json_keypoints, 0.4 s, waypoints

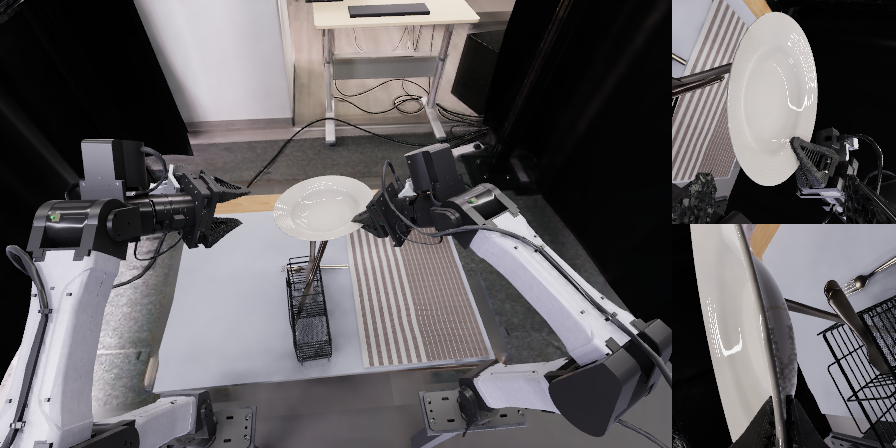R 294 -62 307, 43 67 -60, -42 -44 -79, 7. L 274 152 388, 51 -70 -51, 31 -40 86, 64. Camera -125 11 815, 63 -4 -78, -8 -100 -1
{"right": {"points": [242.8, -142.9, 379.3, 299.8, -56.2, 317.6, 288.7, -67.9, 296.6]}, "left": {"points": [212.9, 235.7, 449.0, 286.6, 135.2, 424.0, 260.6, 168.7, 352.1]}}

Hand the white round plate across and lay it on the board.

{"right": {"points": [244.4, -135.2, 403.5, 305.2, -46.3, 349.6, 298.6, -54.3, 332.6]}, "left": {"points": [206.5, 230.4, 456.7, 279.6, 128.1, 438.6, 256.6, 158.8, 364.5]}}
